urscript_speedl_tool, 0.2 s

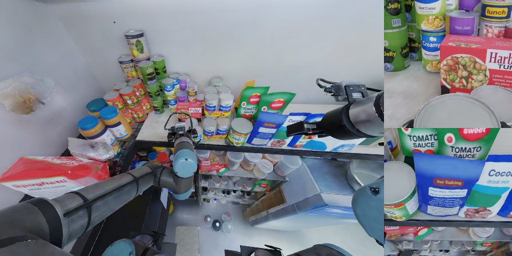R 344 335 260, 6 88 47, 100 -2 -9, 88. L -79 501 446, -13 45 88, 99 0 14, 73. Camera 596, -4 74 67, 100 5 0

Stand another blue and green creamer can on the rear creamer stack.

speedl(in_tool([0.000, 0.000, 0.000, 0.00, 0.00, 0.00]), a=5) # right
rq_move(0) # right
speedl(in_tool([-0.002, 0.003, -0.002, 0.00, 0.00, 0.00]), a=5) # left
rq_move(158) # left
